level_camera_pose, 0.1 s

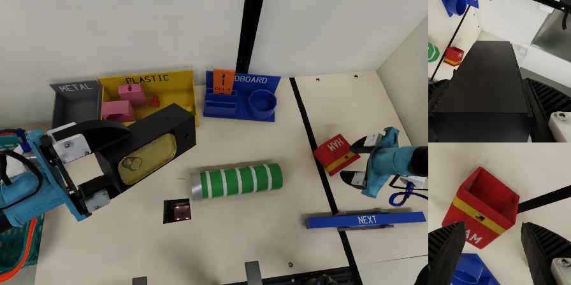R 370 612 227, -17 93 34, -43 24 -87, 57. L -129 368 149, 79 24 57, -1 -92 40, 67. Camera 706, 2 91 42, 100 -2 0
R592653307483593534457524413057 L468592287579524557499408540067

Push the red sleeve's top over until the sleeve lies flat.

R592652307491594533491532406038 L468592287579524557499408540026
